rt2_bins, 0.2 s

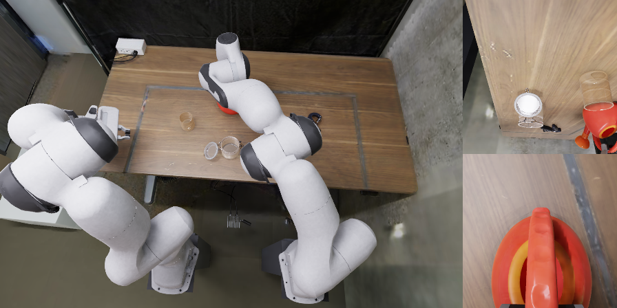R 684 75 135, 1 -3 -100, 95 -30 2, 16. L 404 460 187, 14 -86 -50, 99 17 0, 9. Camera -35 25 1100, 38 2 -92, 6 -100 0

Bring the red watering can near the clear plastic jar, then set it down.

0 128 128 128 129 128 128 224 128 128 128 128 128 128 226
